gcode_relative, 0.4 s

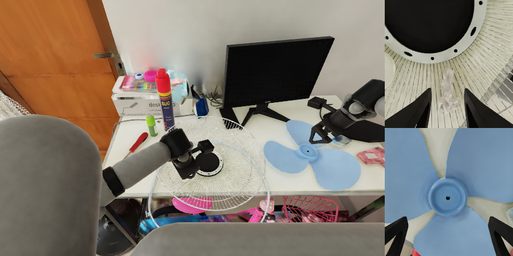R 526 -384 124, 20 13 -97, 56 -83 0, 89. L 426 88 44, 10 -18 -98, -87 -49 0, 36. Base. Camera 64 58 645, 70 2 -72, 1 -100 -3

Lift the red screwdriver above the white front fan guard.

T1 G91 G1 X0.0 Y0.0 Z0.0 A0.0 B0.0 C0.0 S89.7
T2 G91 G1 X1.2 Y-3.7 Z7.0 A-0.4 B-0.4 C-0.3 S42.9
